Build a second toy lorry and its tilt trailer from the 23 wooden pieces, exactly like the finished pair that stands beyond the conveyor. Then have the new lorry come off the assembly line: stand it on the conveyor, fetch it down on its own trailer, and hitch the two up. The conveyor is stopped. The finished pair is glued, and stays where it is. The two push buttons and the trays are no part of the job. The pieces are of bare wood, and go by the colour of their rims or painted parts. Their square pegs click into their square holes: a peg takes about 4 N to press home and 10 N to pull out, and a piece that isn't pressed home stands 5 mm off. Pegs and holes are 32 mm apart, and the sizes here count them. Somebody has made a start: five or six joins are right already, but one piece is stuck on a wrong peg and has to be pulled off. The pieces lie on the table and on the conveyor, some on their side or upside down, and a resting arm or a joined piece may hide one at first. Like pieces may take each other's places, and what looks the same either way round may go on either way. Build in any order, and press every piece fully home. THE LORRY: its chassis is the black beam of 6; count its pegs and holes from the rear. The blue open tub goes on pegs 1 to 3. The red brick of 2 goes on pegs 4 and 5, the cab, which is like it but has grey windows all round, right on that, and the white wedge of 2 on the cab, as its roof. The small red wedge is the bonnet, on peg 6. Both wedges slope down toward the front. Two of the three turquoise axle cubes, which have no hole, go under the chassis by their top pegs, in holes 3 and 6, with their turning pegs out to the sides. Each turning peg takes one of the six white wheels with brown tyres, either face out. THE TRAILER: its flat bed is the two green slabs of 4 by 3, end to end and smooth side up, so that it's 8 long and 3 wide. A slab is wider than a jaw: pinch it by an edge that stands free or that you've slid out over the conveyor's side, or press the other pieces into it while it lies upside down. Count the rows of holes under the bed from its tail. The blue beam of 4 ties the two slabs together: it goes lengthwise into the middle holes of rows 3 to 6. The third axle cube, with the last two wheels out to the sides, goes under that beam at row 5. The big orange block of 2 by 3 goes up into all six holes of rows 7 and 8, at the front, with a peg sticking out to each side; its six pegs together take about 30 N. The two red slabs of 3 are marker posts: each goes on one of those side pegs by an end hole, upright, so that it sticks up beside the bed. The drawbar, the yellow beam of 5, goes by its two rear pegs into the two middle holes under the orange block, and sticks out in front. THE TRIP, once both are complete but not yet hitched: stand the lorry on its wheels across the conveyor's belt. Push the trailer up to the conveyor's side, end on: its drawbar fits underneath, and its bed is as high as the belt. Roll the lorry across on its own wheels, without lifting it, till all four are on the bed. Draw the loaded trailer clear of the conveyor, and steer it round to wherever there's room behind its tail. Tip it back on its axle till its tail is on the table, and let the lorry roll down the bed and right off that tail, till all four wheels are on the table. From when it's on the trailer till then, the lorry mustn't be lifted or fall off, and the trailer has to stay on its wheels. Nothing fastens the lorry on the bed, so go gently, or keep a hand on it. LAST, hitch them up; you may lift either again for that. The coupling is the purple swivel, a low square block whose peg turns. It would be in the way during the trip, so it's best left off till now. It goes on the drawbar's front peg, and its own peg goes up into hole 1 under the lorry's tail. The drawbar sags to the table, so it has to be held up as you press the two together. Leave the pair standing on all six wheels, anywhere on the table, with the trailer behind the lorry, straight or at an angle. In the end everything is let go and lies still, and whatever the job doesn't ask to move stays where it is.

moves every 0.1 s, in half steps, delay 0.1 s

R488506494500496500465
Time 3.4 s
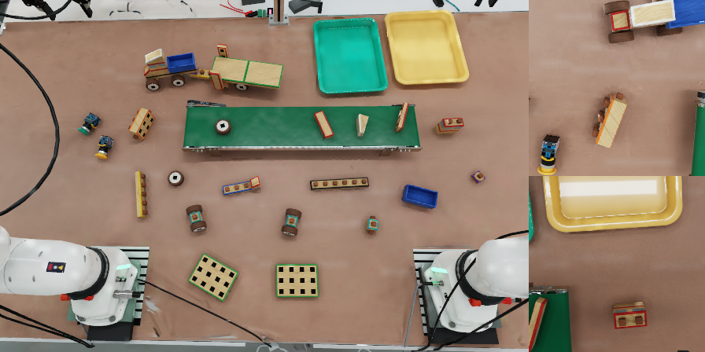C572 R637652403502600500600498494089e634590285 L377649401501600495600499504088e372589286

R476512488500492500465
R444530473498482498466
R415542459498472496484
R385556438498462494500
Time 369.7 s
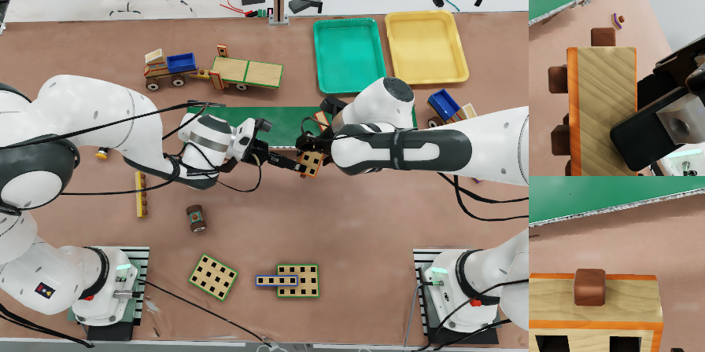C572 R523717334461592496590538478083e615588271 L520720327590537479525414455043e402602297

R504496500
R504496498
R502496496
R502496496
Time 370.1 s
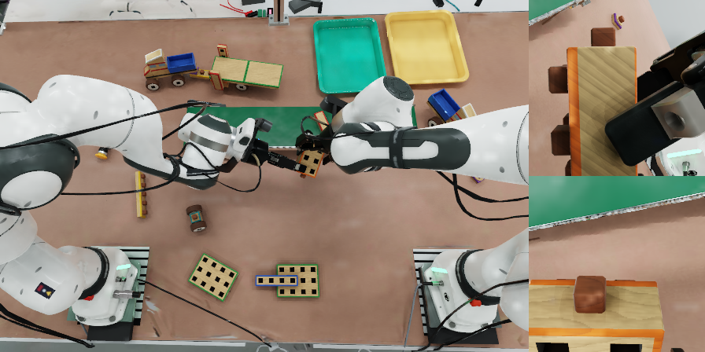C572 R523718334461592496590538478083e615588271 L520720327590537479525414455043e402602297

R502496496
R502496496
R504496498
R504496498
R504496498500500500460
R502496496500500500460
R502496496500500500460
R502496496500500500460
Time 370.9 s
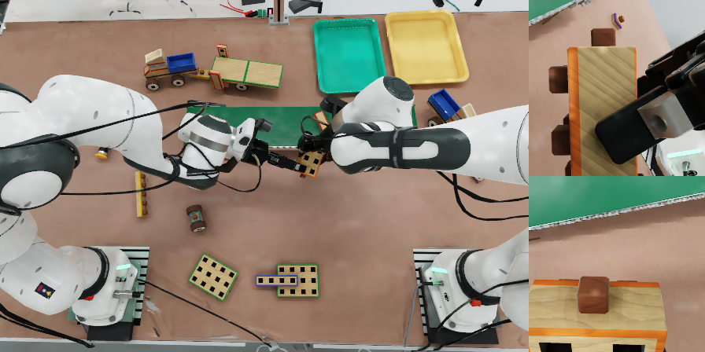C572 R523717335461592496590538478064e615588271 L520720327590537479525414455044e402602297

R502496496500500500460
R502496496500500500460
R502496496
R502496496
R502496496
R502498496
R502498496
hold
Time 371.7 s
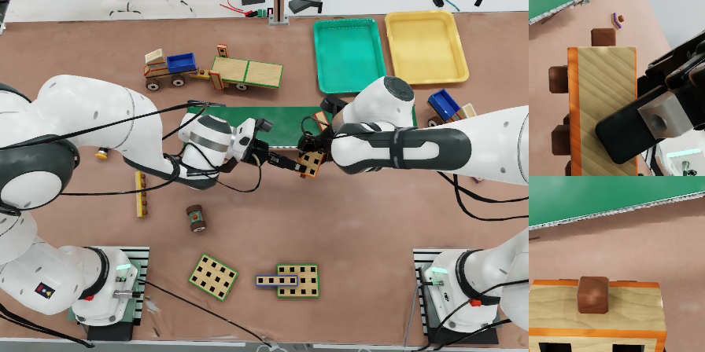C572 R524717334461592496590538478064e615588271 L520720327590537479525414455043e402602297

hold
hold
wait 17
L500502502500500500514
L500502502500500500511
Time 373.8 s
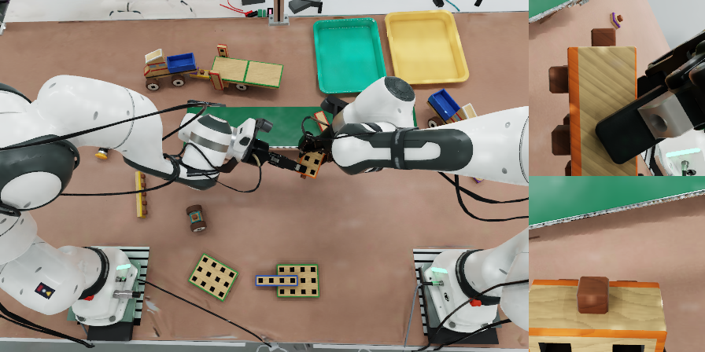C572 R524717334460592496590538478064e616588271 L520720327590537479525414455043e402602297

L500502502500500500511
L500502500500500500505
R502502504 L506500490
R502502504 L506500490
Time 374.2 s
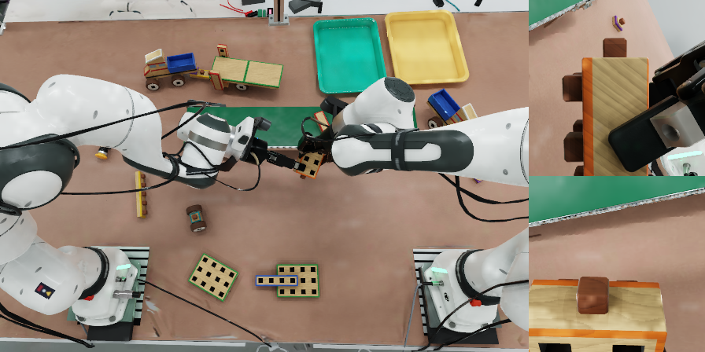C572 R523717334460592496590538478064e616587271 L519720328591537479525414455054e402602297

R502502504 L506500492
R502502504 L506500492
R502502504 L506500492
R502502504 L506500492
R502500504 L504502494
R502502504
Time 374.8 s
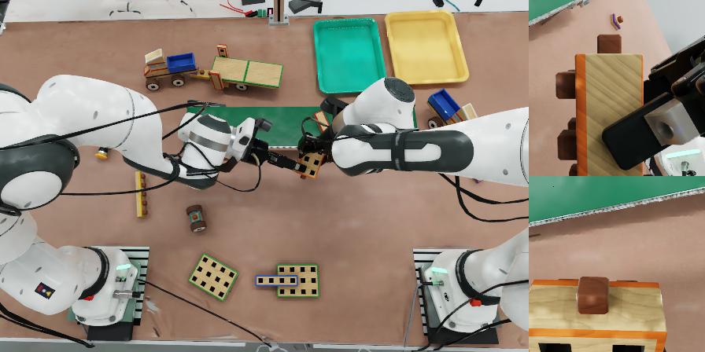C572 R524717334460592496590538478064e616587271 L520719327590537479525414455054e402602297

R502500504
R502500504 L498502504
R502500504
L490496506
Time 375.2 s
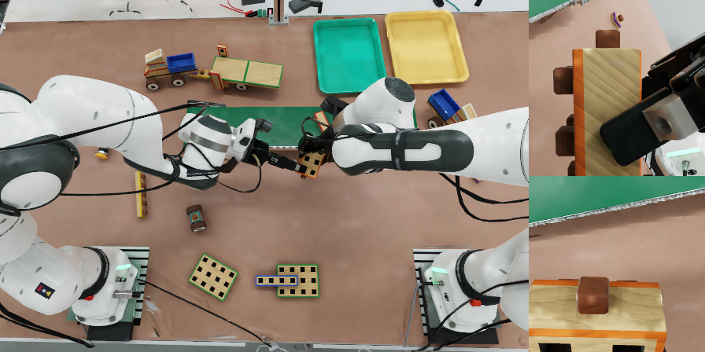C572 R524717334461592496590538478064e616587271 L520720327590537479525414455054e402602297

L482492506
R498500500 L460484511
R496500498 L440474513
R484504482496500498490 L414464529500498500500
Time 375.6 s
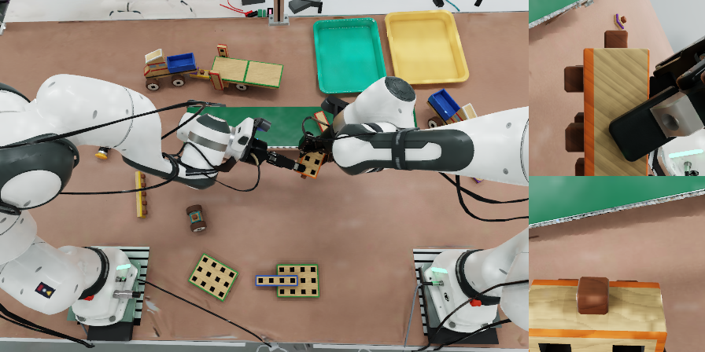C572 R524717334461592496590538478064e616587271 L518720328590538479525414455054e401602297

R470508466494502496490 L389456543500494500500
R443518431488502494490 L369458570500486502500
R419526401484504494490 L359460588498480502500
R396534381482506492490 L365462598496476500500
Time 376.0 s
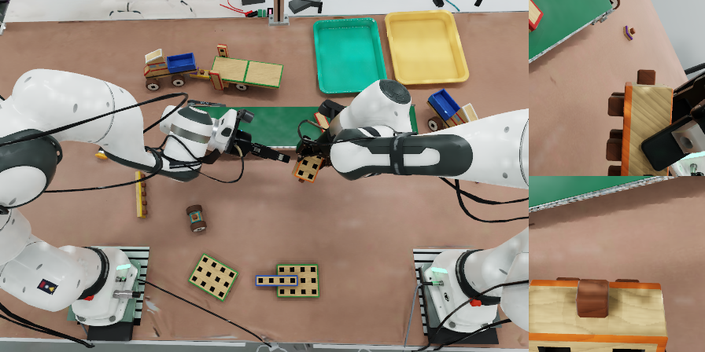C572 R521717328462592493590535476064e615588270 L505718337591538484528415455054e396599296

R382542372480506490490 L373466602496472498500
R376550370478508490490 L379470604496472496500
R372556374476508488490 L383470606496470496500
R372560376476508488490 L385470610496470496500
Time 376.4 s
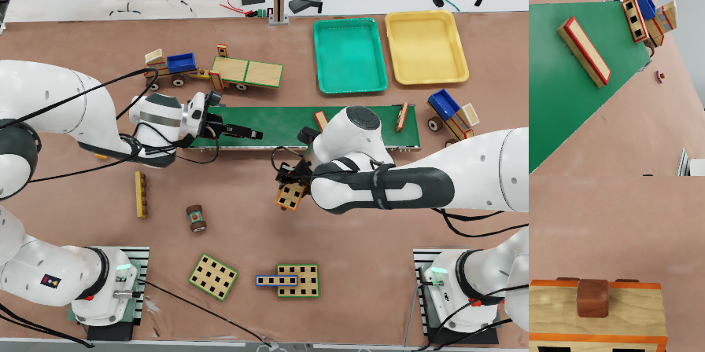C572 R507720307466593484591528470064e609589269 L486717355592539498535416459054e389596295

R370560376476508488490 L384470612496470496500
R368560376476508490490 L397468601498472496500
R368558372476508490490 L411466593498474494500
R368558368476510490490 L439466569498482494500
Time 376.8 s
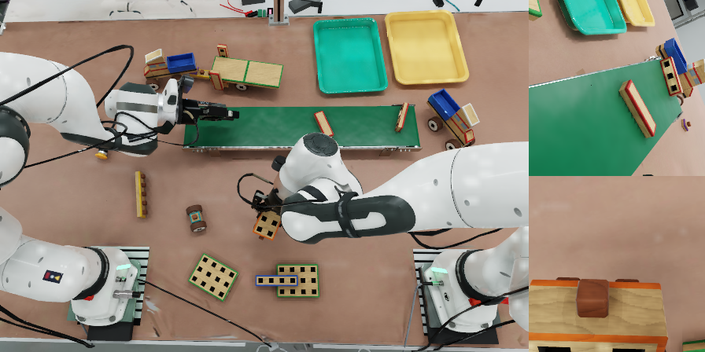C572 R492725288471592475591519463064e598593269 L468718373591540512541416466054e384596297

R368558366476510490490 L461466553498486494500
R366558364476510490490 L484468532498492494500
R366560362474510490490 L496470518498496494500
R374558374476508490490 L502472510498498494500
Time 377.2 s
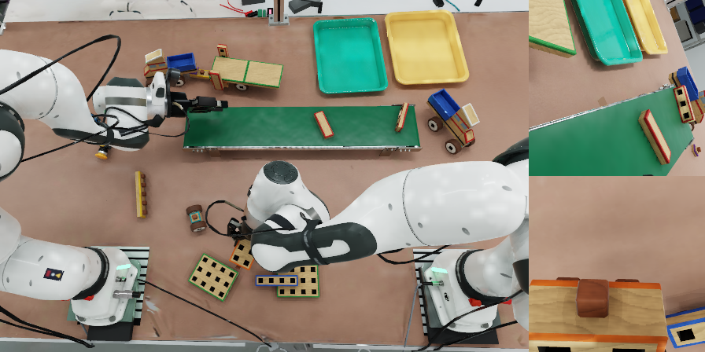C572 R474730265475590465590508457064e584602269 L461717380590540518543416469054e382596298

R384556384478508492490 L502474510498498494500
R407550413482506494490 L502474508
R427544435486506496490 L502474508
R451534461490504498490 L502476508
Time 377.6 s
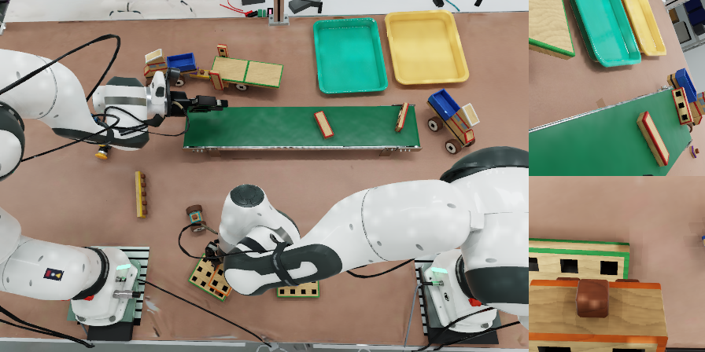C572 R462734252477588458589502455064e575609268 L461716380590539518543415469054e382596298

R466526476494504498490 L500482504
R476520484 L500488500
R482518484 L500494498
R484520484 L502498496
